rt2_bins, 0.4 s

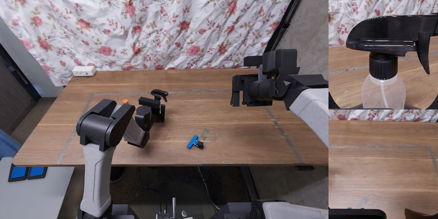R 341 -247 234, 75 0 -66, 0 -100 1, 72. L 495 75 40, 94 -33 -13, -33 -94 0, 56. Camera -66 37 637, 69 1 -73, -1 -100 -2

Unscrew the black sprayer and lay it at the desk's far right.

0 112 161 132 127 136 141 86 111 125 142 128 128 124 117
